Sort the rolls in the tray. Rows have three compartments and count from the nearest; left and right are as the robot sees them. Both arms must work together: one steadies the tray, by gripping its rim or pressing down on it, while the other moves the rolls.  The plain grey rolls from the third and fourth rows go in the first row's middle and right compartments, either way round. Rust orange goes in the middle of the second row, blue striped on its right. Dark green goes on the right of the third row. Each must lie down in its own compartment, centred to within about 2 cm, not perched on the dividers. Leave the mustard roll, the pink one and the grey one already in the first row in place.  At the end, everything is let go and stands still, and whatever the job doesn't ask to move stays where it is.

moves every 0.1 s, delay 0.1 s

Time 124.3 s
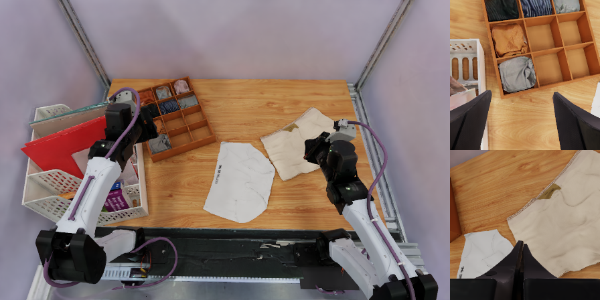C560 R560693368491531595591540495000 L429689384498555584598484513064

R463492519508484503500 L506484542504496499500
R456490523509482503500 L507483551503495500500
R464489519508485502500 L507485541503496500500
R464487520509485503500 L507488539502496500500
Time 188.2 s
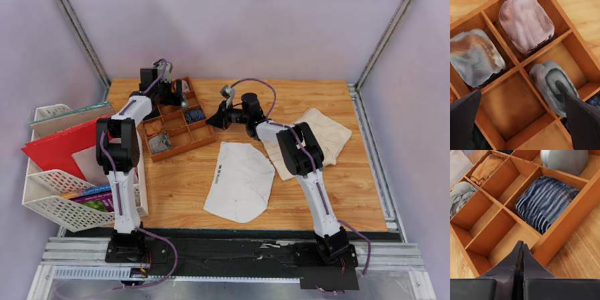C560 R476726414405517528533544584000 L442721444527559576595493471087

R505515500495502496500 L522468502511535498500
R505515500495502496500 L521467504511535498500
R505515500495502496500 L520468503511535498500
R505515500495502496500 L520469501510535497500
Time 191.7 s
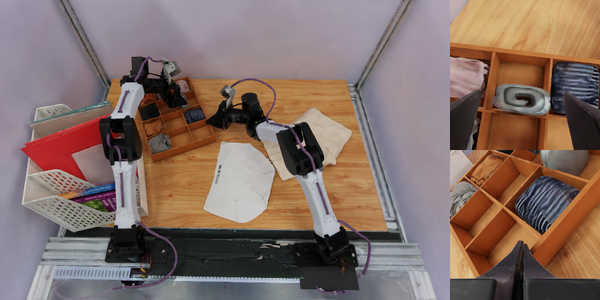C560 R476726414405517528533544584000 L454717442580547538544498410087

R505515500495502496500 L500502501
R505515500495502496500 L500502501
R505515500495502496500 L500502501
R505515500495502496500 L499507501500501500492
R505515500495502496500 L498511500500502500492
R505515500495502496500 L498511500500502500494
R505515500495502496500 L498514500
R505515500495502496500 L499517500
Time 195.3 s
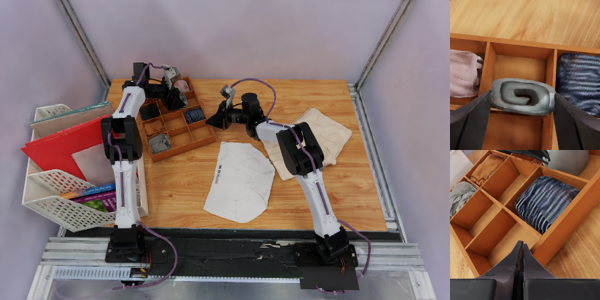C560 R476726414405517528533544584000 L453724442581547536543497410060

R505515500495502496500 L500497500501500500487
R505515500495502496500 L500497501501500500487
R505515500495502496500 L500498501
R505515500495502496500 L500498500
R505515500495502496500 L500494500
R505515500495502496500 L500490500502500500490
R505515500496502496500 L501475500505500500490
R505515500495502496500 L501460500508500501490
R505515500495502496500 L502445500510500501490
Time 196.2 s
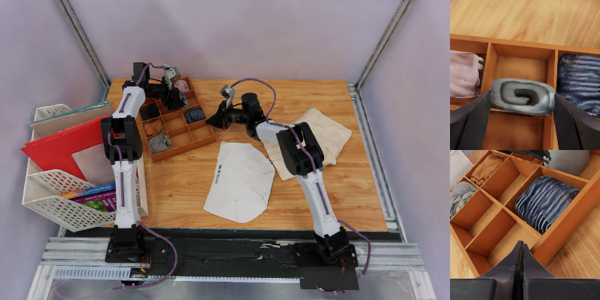C560 R476726414405517528533544584000 L453723442581546537543498410060

R505515500495502496500 L502433499512500501490
R505515500495502496500 L501439499511500501490
R505515500495502496500 L500451499509500501490
R505515500495502496500 L501467494504500503490
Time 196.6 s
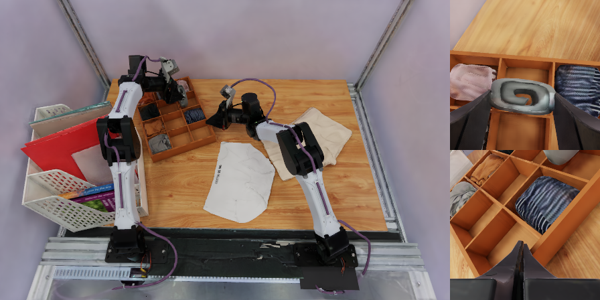C560 R476726414405517528533544584000 L453711443581543541543506410060

R505515500496502496500 L501478489500500505490
R505515500495502496500 L503482478496500511490
R505515500495502496500 L504480470494499516490
R505515500495502496500 L506478462493499521490
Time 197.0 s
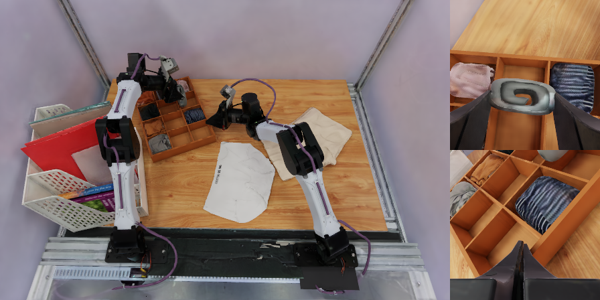C560 R476726414405517528533544584000 L453710440579547539542504409060

R505515500495502496500 L508478457492500524490
R505515500495502496500 L506481454490500526490
R505515500495502496500 L502487453488500527490
R505515500495502496500 L498493451487499528490
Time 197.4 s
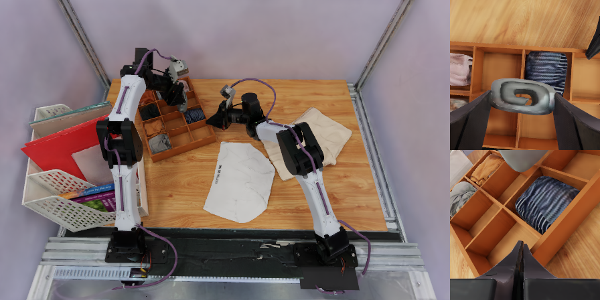C560 R476726414405517528533544584000 L457706430570563533540504408060

R505515500495502496500 L496496449486499529490
R505515500496502496500 L495495448486499529490
R505515500495502496500 L495491449486499529490
R505515500495502496500 L494490450487499528490
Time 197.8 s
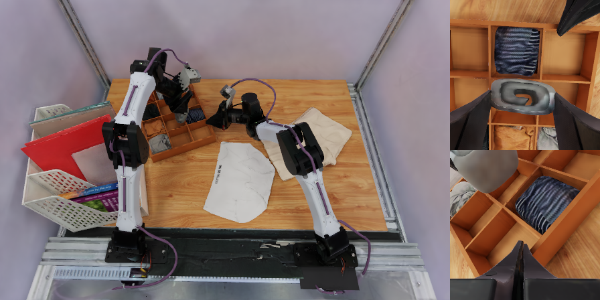C560 R476726414405517528533544584000 L459708418553582522538500408060

R505515500495502496500 L492490452488499527490
R505515500495502496500 L490495460489498522490
R505515500495502496500 L489497465490497520490
R505515500496502496500 L489496471492497519490
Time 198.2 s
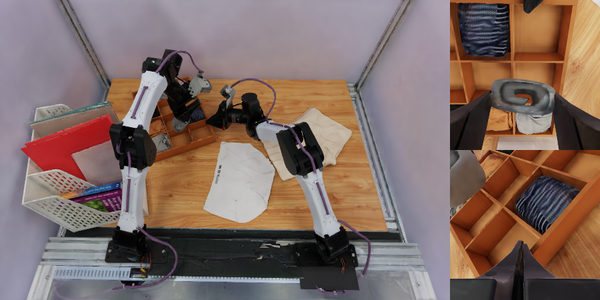C560 R476726414405517528533544584000 L460708407536592512536498407060

R505515500495502496500 L490496478494497516490
R505515500495502496500 L492500483495498514490
R505515500495502496500 L493506488495498512490
R505515500495502496500 L492511490495498512490
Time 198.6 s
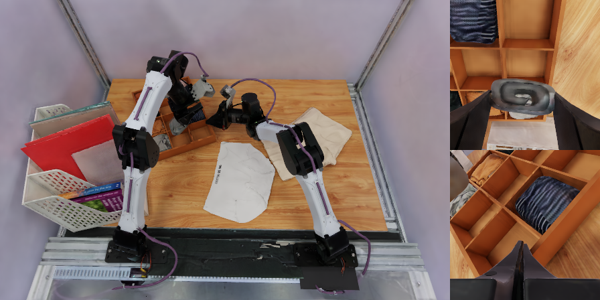C560 R476726414405517528533544584000 L459707403527596509537498407060

R505515500495502496500 L493514491495498512490
R505515500495502496500 L495516492494499512490
R505515500495502496500 L495516492494499510490
R505515500496502496500 L495518492494499510490
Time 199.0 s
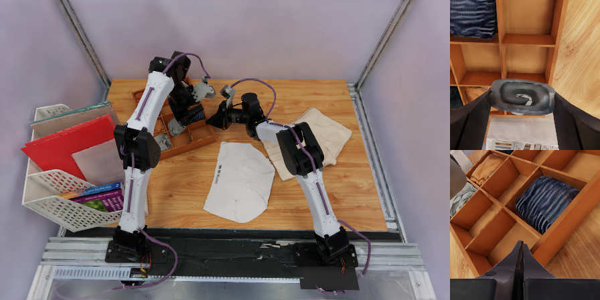C560 R476726414405517528533544584000 L459708402522597509538500407060

R505515500495502496500 L494515492495499510490
R505515500495502496500 L494512492495499509490
R505515500495502496500 L495512492495499508490
R505515500495502496500 L495512492495500508490
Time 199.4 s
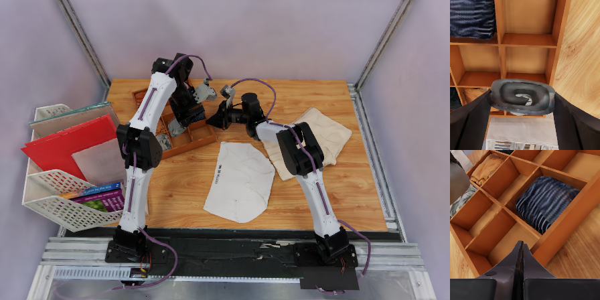C560 R476726414405517528533544584000 L459710402520598508538500407060

R505515500496502496500 L495511492495499508490
R505515500495502496500 L495511492495500507490
R505515500495502496500 L495511492495500507490
R505515500495502496500 L496508493496500506490
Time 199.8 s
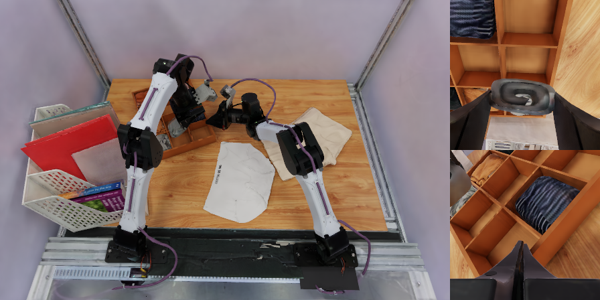C560 R476726414405517528533544584000 L458711402518598507538500407060

R505515500496502496500 L496505494497500504490
R505515500496502496500 L497502496498499503490
R505515500495502496500 L498500498
R505515500495502496500
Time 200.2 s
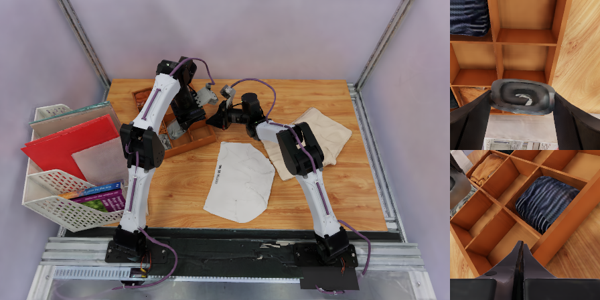C560 R476726414405517528533544584000 L458713401513599505538499407060

R505515500496502496500
R505515500495502496500 L501498501
R505515500495502496500 L502498502
R505515500495502496500 L502498502
R505515500495502496500 L502498502
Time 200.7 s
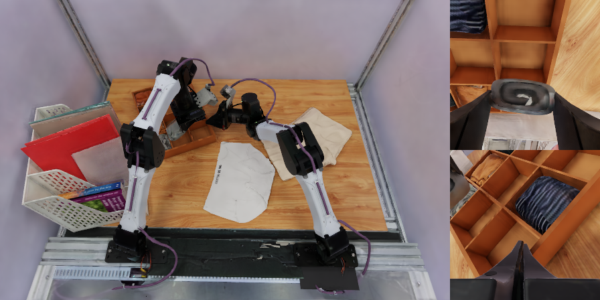C560 R476726414405517528533544584000 L457713400512599504539498408060

R505515500496502496500 L501499501
R505515500495502496500
R505515500495502496500
R505515500495502496500 L502505499499502501490
R505515500495502496500 L503511498498504504490
R505515500495502496500 L502519498498503505490
